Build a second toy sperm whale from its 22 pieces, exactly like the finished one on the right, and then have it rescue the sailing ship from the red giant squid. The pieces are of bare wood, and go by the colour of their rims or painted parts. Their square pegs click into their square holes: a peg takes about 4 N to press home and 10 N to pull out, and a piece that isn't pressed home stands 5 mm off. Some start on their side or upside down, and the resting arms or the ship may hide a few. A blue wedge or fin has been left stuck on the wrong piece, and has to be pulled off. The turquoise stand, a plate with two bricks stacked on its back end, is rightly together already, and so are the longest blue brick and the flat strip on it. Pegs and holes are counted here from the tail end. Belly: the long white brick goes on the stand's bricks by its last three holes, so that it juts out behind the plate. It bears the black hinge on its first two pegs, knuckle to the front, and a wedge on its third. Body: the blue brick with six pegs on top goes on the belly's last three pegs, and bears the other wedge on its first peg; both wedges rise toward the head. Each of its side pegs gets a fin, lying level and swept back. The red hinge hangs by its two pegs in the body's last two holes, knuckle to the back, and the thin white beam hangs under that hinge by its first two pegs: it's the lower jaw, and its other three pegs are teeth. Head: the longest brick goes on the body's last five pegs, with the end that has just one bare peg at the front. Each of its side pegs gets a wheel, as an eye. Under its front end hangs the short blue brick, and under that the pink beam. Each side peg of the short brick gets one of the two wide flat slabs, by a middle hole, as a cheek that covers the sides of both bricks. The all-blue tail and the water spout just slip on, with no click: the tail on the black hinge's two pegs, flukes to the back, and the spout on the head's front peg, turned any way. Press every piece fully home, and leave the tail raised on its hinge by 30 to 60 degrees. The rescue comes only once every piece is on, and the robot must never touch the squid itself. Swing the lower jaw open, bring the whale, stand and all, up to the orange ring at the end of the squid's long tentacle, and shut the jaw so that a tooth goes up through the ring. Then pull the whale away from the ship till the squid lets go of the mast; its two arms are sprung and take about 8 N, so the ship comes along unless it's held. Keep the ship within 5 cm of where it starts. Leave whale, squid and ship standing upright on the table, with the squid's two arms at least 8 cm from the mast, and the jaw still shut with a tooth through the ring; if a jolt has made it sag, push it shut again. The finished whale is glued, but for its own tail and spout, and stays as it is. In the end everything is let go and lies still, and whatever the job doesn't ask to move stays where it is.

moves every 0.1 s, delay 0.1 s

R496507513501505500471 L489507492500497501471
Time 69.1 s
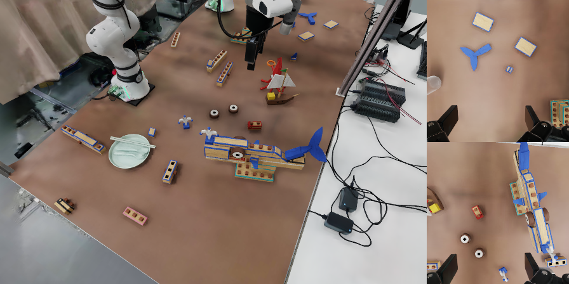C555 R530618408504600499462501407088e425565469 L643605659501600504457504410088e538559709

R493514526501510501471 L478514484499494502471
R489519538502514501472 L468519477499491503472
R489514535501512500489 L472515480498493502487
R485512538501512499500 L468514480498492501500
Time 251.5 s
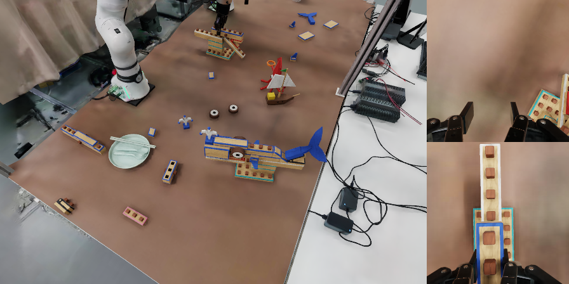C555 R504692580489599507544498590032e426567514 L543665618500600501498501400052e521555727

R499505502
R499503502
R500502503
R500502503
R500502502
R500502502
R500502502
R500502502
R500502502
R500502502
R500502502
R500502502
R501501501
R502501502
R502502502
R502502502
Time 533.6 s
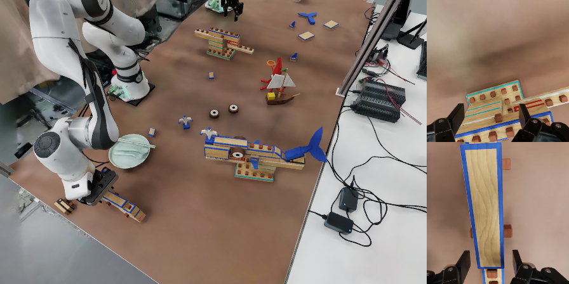C555 R392713336502600502451503413059e391577432 L520678593498600501573502432074e516558700

R496509496498499503500
R496509496498499503500
R497508496499499503500
R497507497499499503500
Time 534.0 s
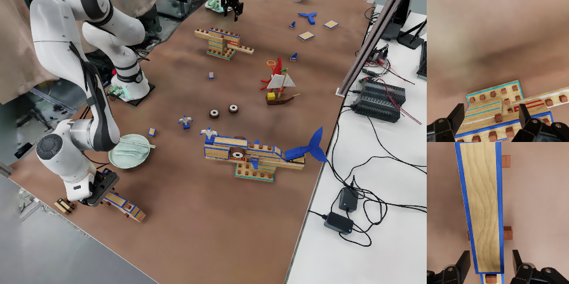C555 R392715336502600502451503413059e391578431 L520678593498600501573502432074e516558700

R497505496498499503500
R497503495498499503500
R497502495498499503500
R497502495498499503500
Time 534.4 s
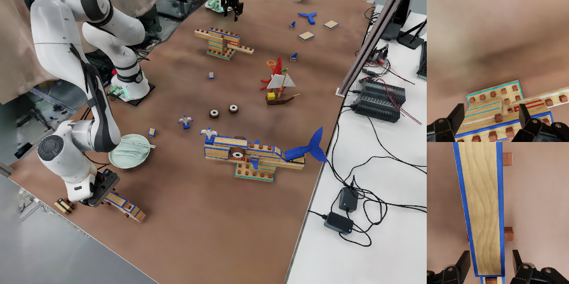C555 R392716337502600502451503413059e391579431 L520678593498600501573502432074e516558700

R497502495498499503500
R498502496499499503500
R499502498
hold
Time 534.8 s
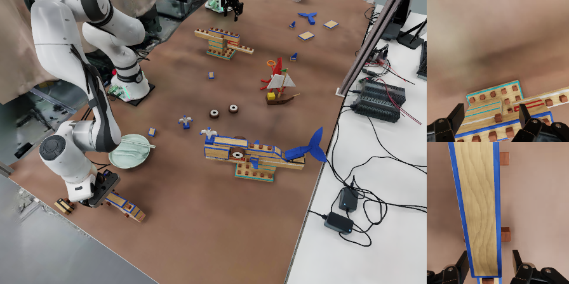C555 R391716336500600501452501412059e391579431 L520678593498600501573502432074e516558700

hold
hold
hold
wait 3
R500499499500500500460
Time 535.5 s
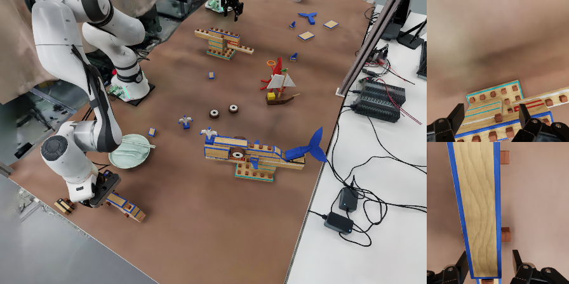C555 R391716336499600501452500412059e391579430 L520678593498600501573502432074e516558700

R500499499500500500460
R500499499500500500460
R500500500500500500460
R500500500500500500468
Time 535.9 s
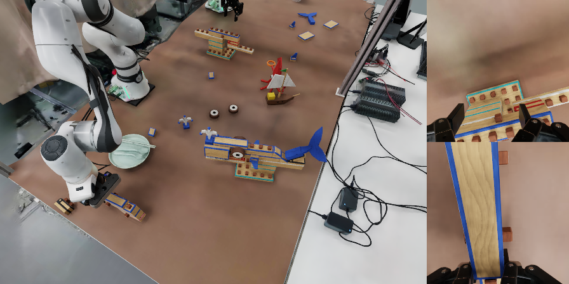C555 R391716335499600501452500412032e391579430 L520678593498600501573502432074e516558700

R500500500500500500468
R500500500500500500468
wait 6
R500487500
R500475500
R500463500
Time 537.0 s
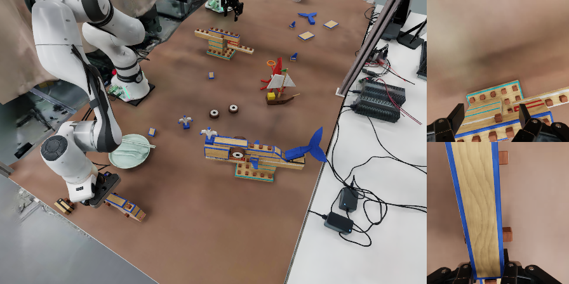C555 R391715335499600500452500412032e391578431 L520678593498600501573502432074e516558700

R500452502
R500457505
R500467507
R500480508
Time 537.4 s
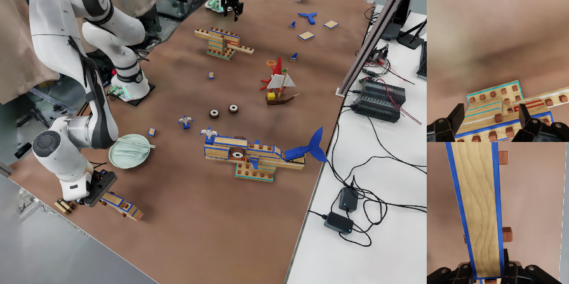C555 R391707333499600500452499412032e391577433 L520678593498600501573502432074e516558700

R500489509
R500492509
R500492509
R501493507
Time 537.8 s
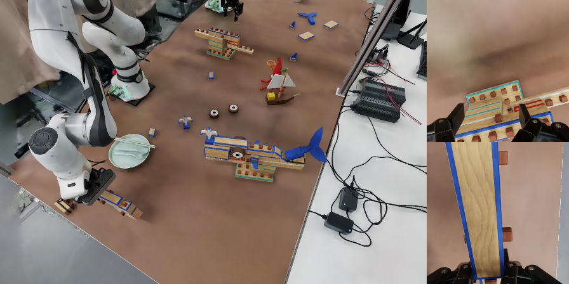C555 R391705334499600501452500412032e391575435 L520678593498600501573502432074e516558700

R501494506
R501496504
R501499502
hold
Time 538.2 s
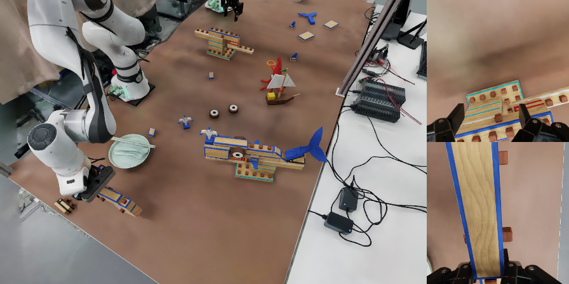C555 R391703336499600501452500412032e391574436 L520678593498600501573502432074e516558700

R501502499
R501502498
R501501497
R500501497
R500501497
R500501497
R500501497
R500501497
R500501497
R500501497
R500501497
R500501497
R500501497
R500501497
R500502498
R500502498 L504501498e500500499
R500502499 L516502494499501499500e501502495
R500502499 L536504489499502499500e503504488
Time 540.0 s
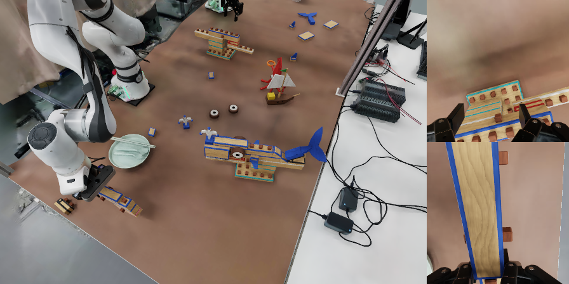C555 R391703336499600501452500412032e391574436 L521678593498600501574502432074e516558699

L561507482499504498500e507507479
L586511477500506497500e512510468
L607517474500507497500e517515458
L622523475501508496500e525520450
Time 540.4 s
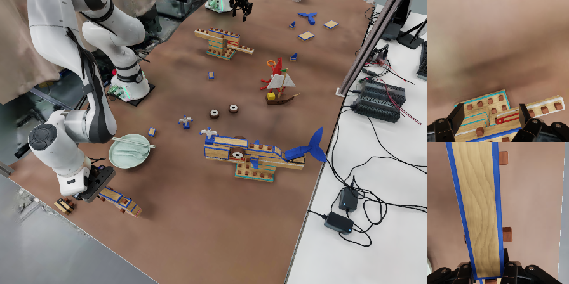C555 R391704335499600501452500412032e391574436 L546678591500600499571500430074e520559695

L633530481502509497500e533525446
L596526484502507498500e527522455
L601529491502507498500e534525458
L607531500501508499500e542528462
